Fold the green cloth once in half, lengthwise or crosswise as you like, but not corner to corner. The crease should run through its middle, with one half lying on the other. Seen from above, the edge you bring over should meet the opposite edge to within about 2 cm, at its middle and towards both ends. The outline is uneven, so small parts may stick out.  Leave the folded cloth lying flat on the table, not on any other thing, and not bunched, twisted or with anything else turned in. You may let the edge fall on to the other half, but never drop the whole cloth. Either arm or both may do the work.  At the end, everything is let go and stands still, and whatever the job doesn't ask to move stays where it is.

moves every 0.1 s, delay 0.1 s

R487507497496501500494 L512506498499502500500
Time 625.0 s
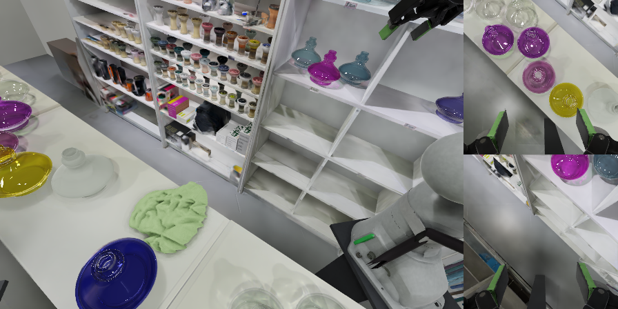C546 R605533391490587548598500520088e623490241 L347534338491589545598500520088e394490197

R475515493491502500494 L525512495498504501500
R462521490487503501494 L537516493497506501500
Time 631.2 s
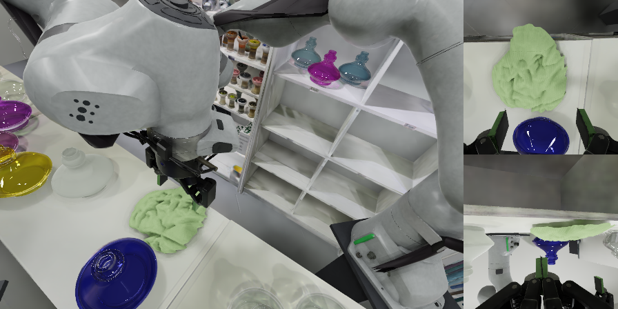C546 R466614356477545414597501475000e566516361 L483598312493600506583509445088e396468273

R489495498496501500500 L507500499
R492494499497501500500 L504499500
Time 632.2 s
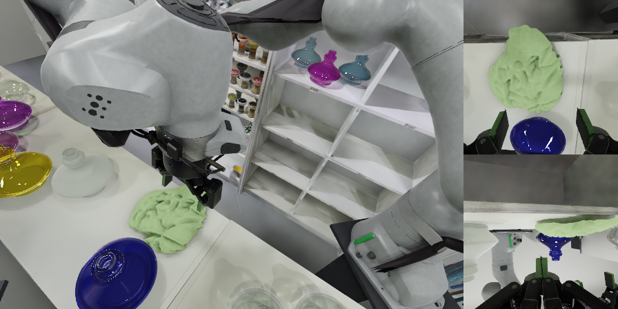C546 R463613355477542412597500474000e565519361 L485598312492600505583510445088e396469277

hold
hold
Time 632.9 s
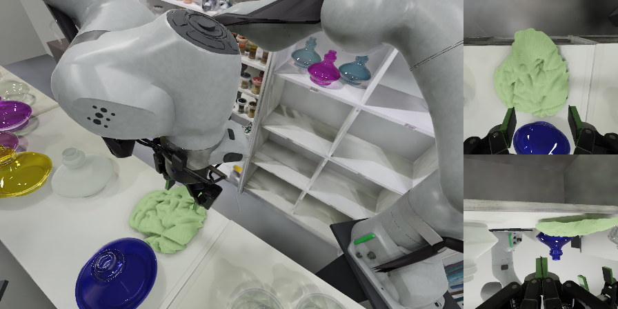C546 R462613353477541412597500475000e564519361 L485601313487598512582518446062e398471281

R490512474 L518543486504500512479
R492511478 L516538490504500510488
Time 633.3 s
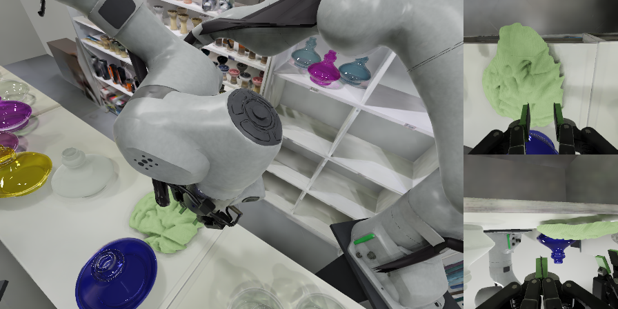C546 R459615346478540411597500475000e561520359 L489613308475595518579531447034e410481293

R495510480 L515529493505501509500
R497509484 L513522494503500507500
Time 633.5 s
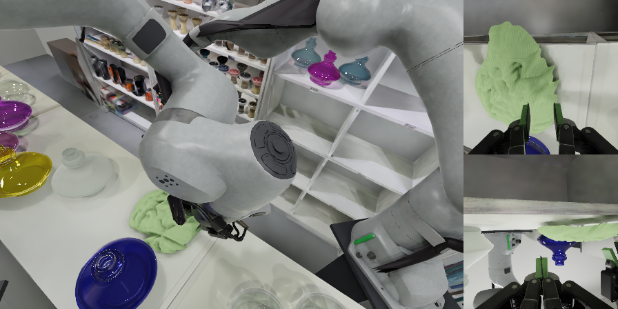C546 R457616343478540411597499475000e561520358 L490618307470593521577537448034e416486295

R497509485 L509516497502500504500
R497508486 L505510500
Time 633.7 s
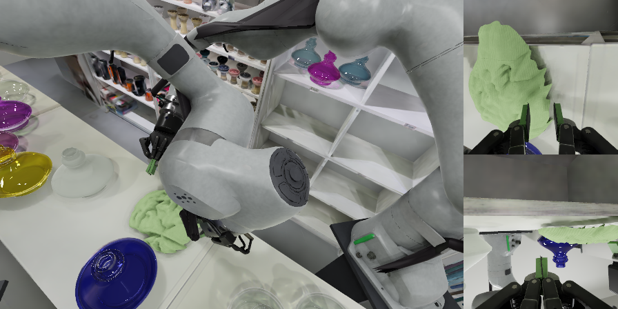C546 R456617341478540411597499475000e560520358 L492623306466591524575541449034e421490297

R497508486 L501506502
R497508487 L499504502
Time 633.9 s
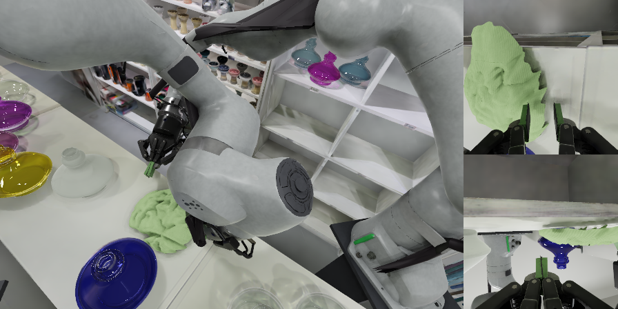C546 R455617339478540411597499475000e559520357 L493625306465591524575542449034e423492298

R498508488 L499503501
R499508490 L501502499
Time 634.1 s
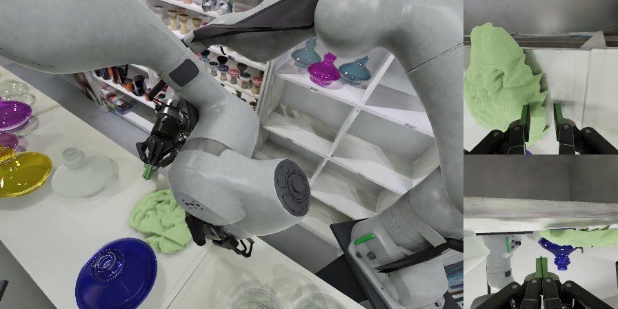C546 R455618337478540411597499475000e559520357 L492626307465590524575543449034e423493298

R500506493 L501504499
R501505495 L501505498
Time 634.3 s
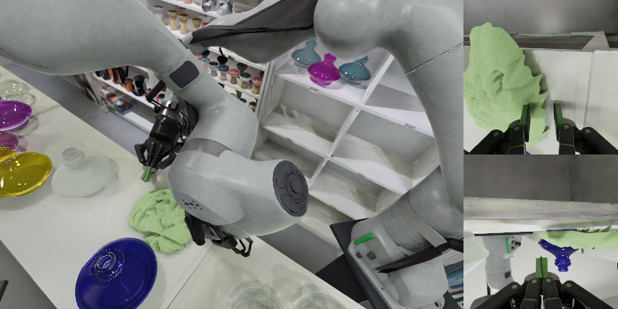C546 R454618336478540411597499475000e558520356 L492627307464590524575543450034e423493298

R502505497 L502505498
R502505498 L503503497
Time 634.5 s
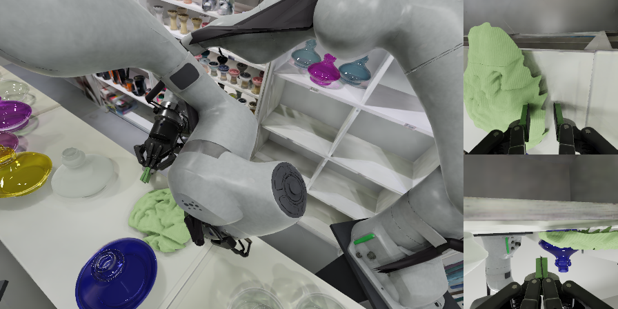C546 R454619335478540411597499475000e558520356 L491628308464590525575544450034e423493299

R502505498 L504501497
R502505498 L504501497
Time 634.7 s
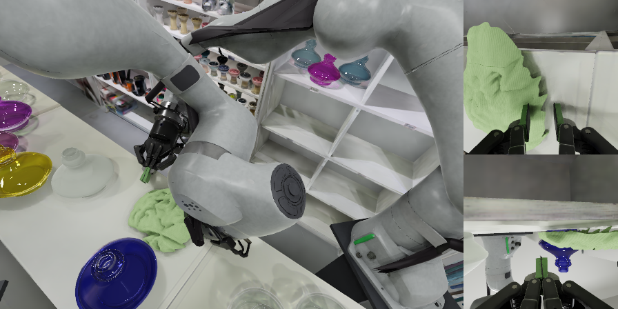C546 R454619335478540411597499475000e558520356 L491628308464590525575544450034e423494299

R503503498 L504501497
R503501499 L504501497
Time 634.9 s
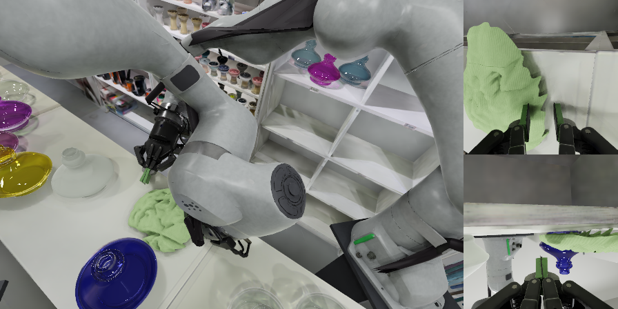C546 R454620335477541412597499474000e558520356 L491628308464590525575544450034e423494299

R503498500 L503501497
R503497501 L501501497
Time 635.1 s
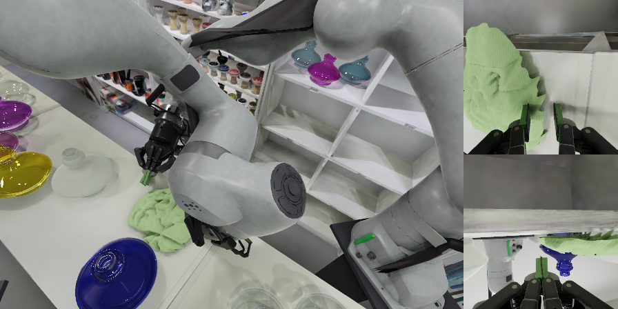C546 R454621334477541412596499474000e558520356 L492628307464590525575543450034e423494299

R503496501 L501501497
R503496501 L500501498
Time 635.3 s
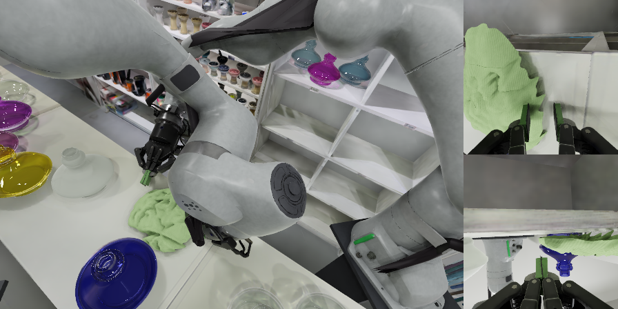C546 R454620334477541412597499474000e558520356 L492628307465590524575543450034e423494299

R502498501 L500501498
R502499501 L500501498
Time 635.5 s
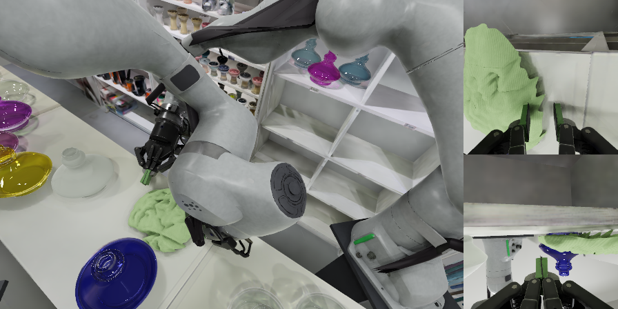C546 R454620334477542412597500474000e559519356 L492628307465590524575543450034e423494299

L500501498
L500501498
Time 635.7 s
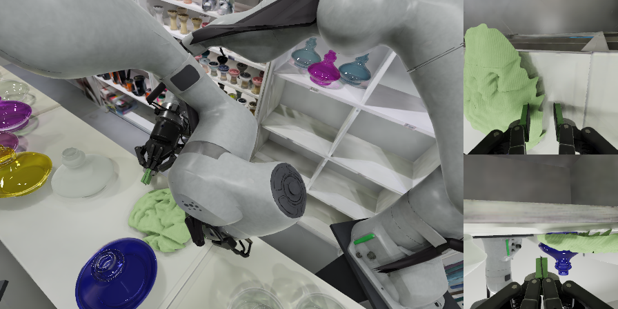C546 R454619335477542412597500474000e559518356 L492628307465590524575543450034e423494299

L500501498
L500501498
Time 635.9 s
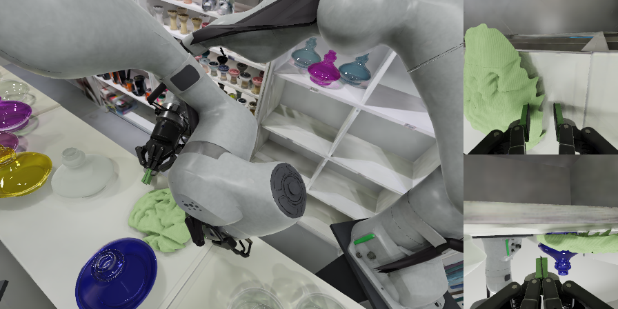C546 R455620335477542412597500474000e559518356 L492628307465590524575543450034e423494299

L500501498
L500501498
L500501498
L500501498
L500501498
L500503498
L500505498
L500505498499500499466
L500504498499500499466
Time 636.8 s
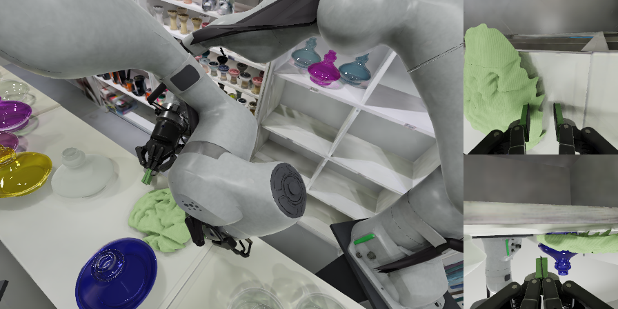C546 R455620335477542412597500474000e559518356 L492628307465590524575543450033e423494299

L499504498499500499468
L498503498499500500484
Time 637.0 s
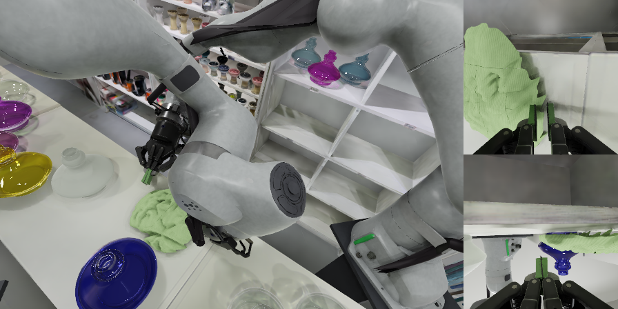C546 R455620335477542412597500474000e559518356 L493628307466591524575542449013e423494299

L498503498499500500491
L498503498499500500491
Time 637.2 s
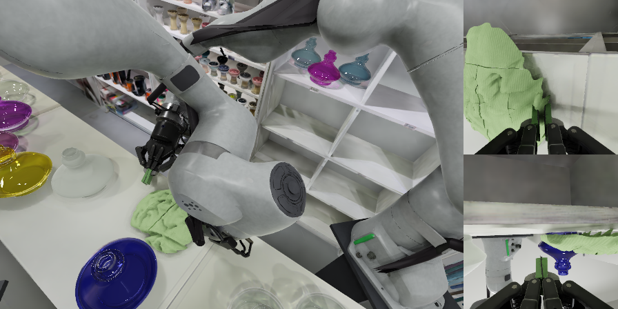C546 R455620335477542412597500474000e559518356 L493628307466591524575542449009e423494299

L498503498499500500491
L497503498
L497503498
L497503498
L497503498
R496506503 L498499498
R492512505 L498496499
R492517505 L499493500
